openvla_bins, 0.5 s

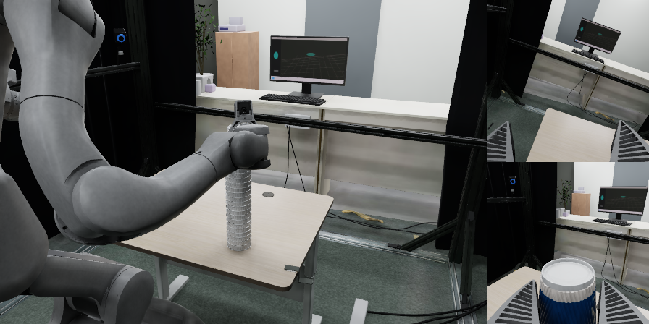R -15 -70 1083, -10 -11 99, 99 -5 9, 73. L -551 -155 1167, 40 0 92, 90 -20 -39, 119. Camera 682, -1 -93 -36

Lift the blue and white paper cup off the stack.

128 128 128 128 128 128 137 128 128 128 128 128 128 253
